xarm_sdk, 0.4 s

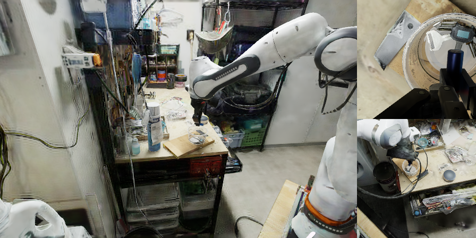R 585 -28 130, 6 -15 -99, -41 90 -17, 13. Camera 87 641 560, 62 -65 -44, -72 -70 1
arm.set_servo_cartesian([584.6, -27.9, 130.0, -170.4, -0.2, -155.7])
arm.set_gripper_position(129)

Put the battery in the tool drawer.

arm.set_servo_cartesian([577.1, -64.4, 124.7, -171.6, 0.9, -151.7])
arm.set_gripper_position(2)
